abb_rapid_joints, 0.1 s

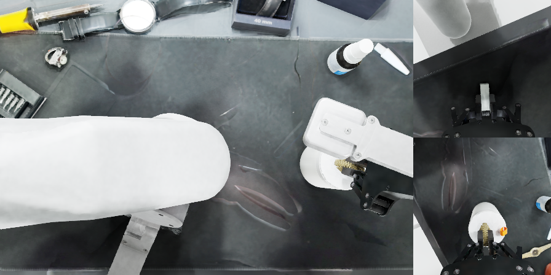R joints 118 75 -129 -131 58 57 29, 293 -201 126, 9 24 -97, 93 -36 0, 7. L joints -96 12 126 -101 1 -28 -57, 235 43 16, -25 10 -96, 37 93 0, 12. Camera 297 18 726, 6 -8 -100, -3 -100 8
T_ROB_R: MoveAbsJ [117.5,75.2,-128.8,-130.6,58.4,56.9,29.5], vmax, fine, tool0;
T_ROB_R: g_MoveTo 6.5;
T_ROB_L: MoveAbsJ [-95.5,11.6,126.0,-101.1,1.5,-28.3,-57.4], vmax, fine, tool0;
T_ROB_L: g_MoveTo 11.9;

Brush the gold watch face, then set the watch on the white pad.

T_ROB_R: MoveAbsJ [117.0,75.0,-129.1,-130.5,58.4,56.4,29.2], vmax, fine, tool0;
T_ROB_R: g_MoveTo 0.0;
T_ROB_L: MoveAbsJ [-95.5,11.7,126.1,-101.0,1.6,-28.1,-57.3], vmax, fine, tool0;
T_ROB_L: g_MoveTo 0.0;
